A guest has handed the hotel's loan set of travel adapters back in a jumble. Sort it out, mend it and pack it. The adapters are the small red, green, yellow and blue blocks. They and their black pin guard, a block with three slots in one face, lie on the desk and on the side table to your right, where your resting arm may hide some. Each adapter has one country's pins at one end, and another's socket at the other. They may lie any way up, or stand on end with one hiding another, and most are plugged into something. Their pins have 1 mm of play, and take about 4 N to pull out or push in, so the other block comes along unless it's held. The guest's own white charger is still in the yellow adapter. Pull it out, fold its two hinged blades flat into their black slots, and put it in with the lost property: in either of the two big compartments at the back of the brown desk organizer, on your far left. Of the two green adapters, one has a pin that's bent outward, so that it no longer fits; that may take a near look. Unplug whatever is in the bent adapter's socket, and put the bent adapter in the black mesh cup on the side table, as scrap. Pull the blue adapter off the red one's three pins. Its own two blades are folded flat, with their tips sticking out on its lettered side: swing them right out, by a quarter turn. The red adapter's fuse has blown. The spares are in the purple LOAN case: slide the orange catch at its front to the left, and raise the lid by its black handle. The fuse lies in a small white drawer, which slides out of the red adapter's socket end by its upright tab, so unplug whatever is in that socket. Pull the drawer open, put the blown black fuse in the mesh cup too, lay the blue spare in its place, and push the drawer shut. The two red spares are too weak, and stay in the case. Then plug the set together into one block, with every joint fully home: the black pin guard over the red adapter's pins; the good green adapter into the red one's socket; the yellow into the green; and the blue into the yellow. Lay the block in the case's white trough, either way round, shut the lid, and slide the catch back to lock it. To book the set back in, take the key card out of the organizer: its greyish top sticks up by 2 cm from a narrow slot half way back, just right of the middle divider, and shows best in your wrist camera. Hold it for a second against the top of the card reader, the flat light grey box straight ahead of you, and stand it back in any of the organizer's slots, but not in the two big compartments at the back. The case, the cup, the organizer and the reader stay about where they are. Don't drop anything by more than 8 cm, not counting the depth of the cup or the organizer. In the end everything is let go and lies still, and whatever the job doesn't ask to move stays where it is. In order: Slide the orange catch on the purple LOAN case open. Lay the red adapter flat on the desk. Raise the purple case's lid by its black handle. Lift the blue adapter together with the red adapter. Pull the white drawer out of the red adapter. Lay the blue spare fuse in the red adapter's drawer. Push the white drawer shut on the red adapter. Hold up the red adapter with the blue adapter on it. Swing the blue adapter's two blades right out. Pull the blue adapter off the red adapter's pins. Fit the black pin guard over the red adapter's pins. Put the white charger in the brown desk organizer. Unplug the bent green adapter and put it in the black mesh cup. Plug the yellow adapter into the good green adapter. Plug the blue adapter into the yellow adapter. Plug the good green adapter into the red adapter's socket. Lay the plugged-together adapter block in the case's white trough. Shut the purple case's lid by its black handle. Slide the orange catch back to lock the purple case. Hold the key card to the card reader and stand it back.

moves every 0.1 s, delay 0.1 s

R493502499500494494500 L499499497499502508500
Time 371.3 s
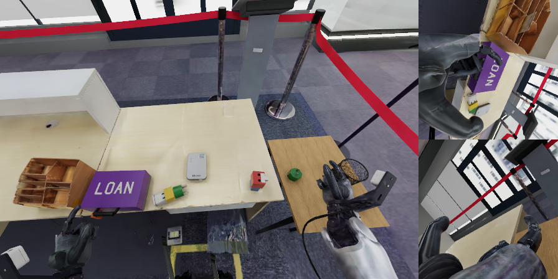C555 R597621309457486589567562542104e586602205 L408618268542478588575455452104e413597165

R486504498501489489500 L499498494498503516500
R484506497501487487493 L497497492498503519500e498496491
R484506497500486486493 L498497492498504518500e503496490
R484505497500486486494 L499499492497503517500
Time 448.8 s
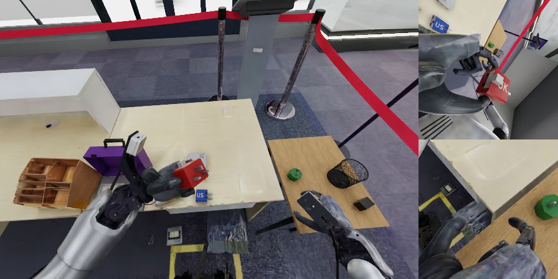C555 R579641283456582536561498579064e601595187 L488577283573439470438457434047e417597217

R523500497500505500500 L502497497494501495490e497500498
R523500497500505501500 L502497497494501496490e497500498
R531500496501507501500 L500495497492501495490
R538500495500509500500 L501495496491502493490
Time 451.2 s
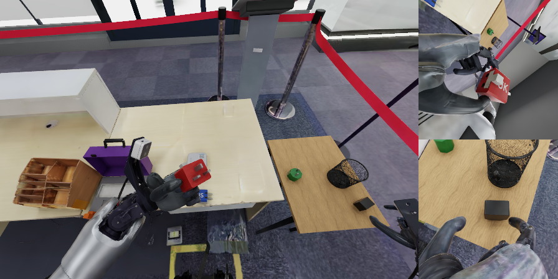C555 R639641275473578556590500544064e611588184 L489575280564427478431457443047e418598214

R507499500500502500500
R507499500
R507499500501502501500
R507498500
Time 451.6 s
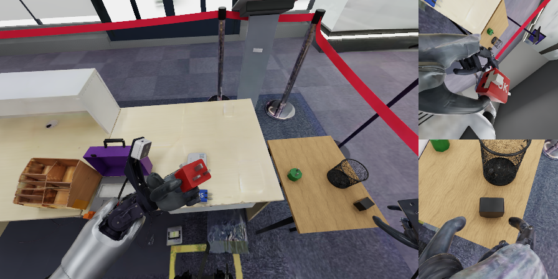C555 R641641275474578556591500542064e612588185 L489575280564427478431457443047e418598214

R505499500
R503499501
R502499501
R501498501
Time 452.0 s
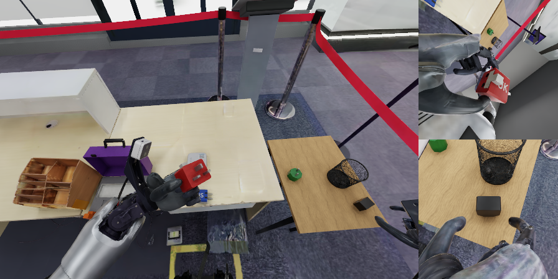C555 R642641275474578557591500542064e612588185 L489575280564427478431457443047e418598214

hold
hold
hold
hold
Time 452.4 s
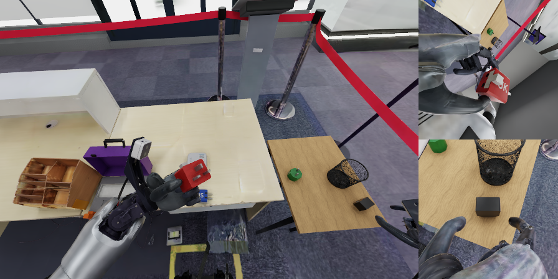C555 R642641275474578557591500541064e612588186 L489575280564427478431457443047e418598214

hold
R498509507500501499500
R495517512
R493515512
R495511511501501501500
R495511510
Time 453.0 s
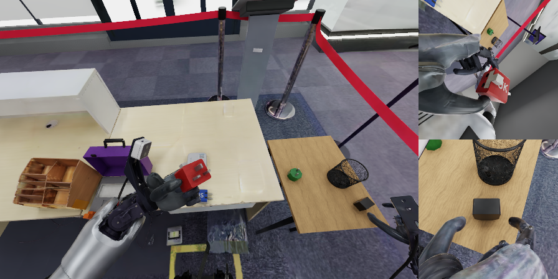C555 R641646279475578557592500540064e609591191 L489575280564427478431457443047e418598214

R494510509
R496505505
R497504504
R497506504
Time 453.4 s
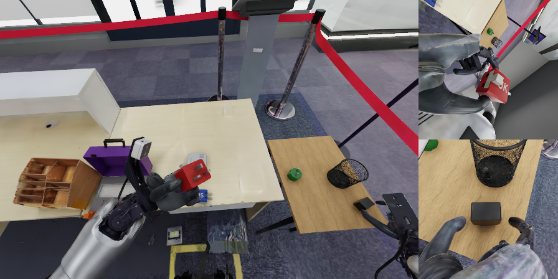C555 R640649281475578558592500540064e607593196 L489575280564427478431457443047e418598214

R497506505
R497505505
R497505505
R496505505
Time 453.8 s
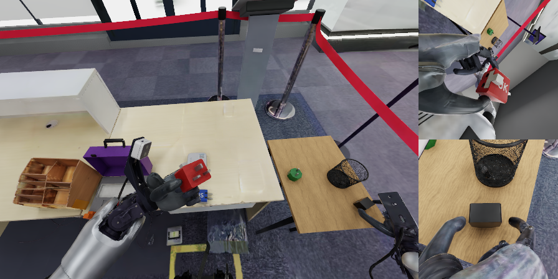C555 R640651282475578558592500540064e606593198 L489575280564427478431457443047e418598214

R497504504
R498502502500500500491
R498501501500500499491
R498501501500500499481
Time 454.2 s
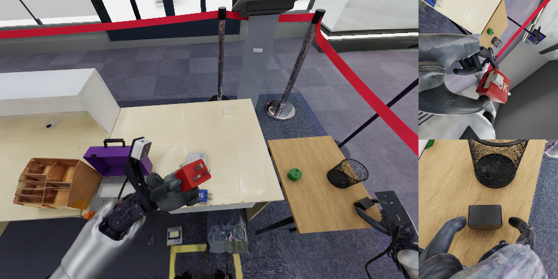C555 R639652283476578558592499539059e605594200 L489575280564427478431457443047e418598214

R498501501500499500481
R498501500500499500481
R499500500499500500481
R499500500499500500491
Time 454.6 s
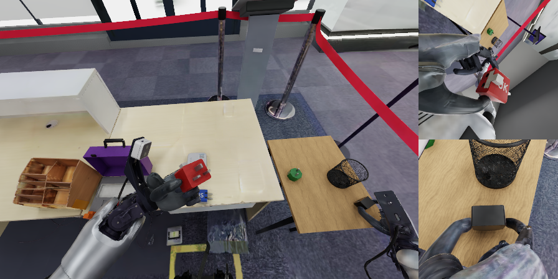C555 R639652284476578558592500539044e605594200 L489575280564427478431457443047e418598214

R500500500500500500491
R500501499500500500491
hold
hold
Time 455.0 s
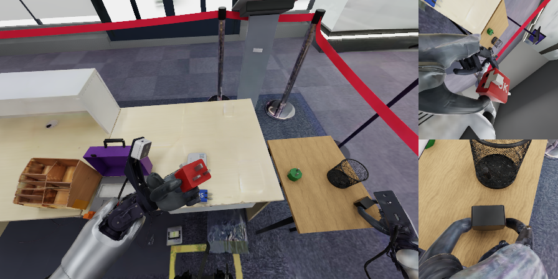C555 R639652283475578558592500540044e606593198 L489575280564427478431457443047e418598214

hold
R499483500
R498465500
R491455498
R483455497
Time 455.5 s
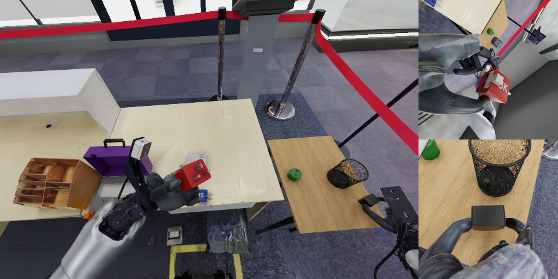C555 R637641284476578557592500539044e609591192 L489575280564427478431457443047e418598214

R478455497
R477454497
R486473498
R497492499
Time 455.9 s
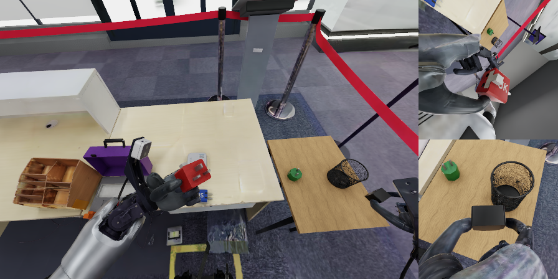C555 R629626283475578557592500539044e612587183 L489575280564427478431457443047e418598214

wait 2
R501498501
R501498501
hold
R497497503501499499490e500500501
R489493511504495498490e499502506
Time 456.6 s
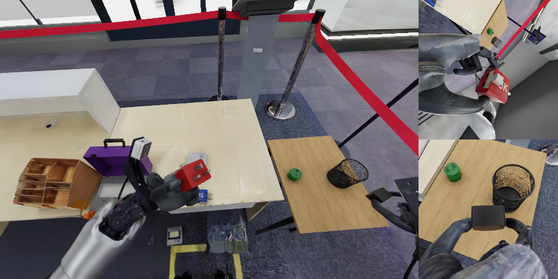C555 R629625283476578557592499540044e613587184 L489575280564427478431457443047e418598214

R475485523507491496490e498504512
R463477532509487494490e497506519
R451467540513483493490e497507525
R440458544517480491490e496507531
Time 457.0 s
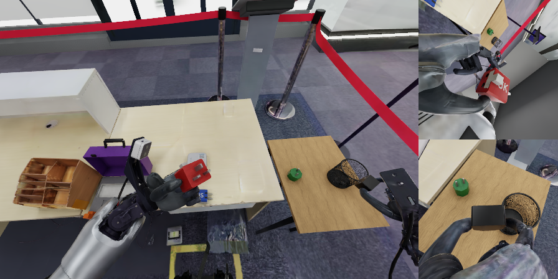C555 R615616295471573562582486555044e612588190 L489575280564427478431457443047e418598214

R430448545520478488490e495506536
R422439541523476486490e494504541
R415431534526473484490e494500544
R410427524528472482490e495496547
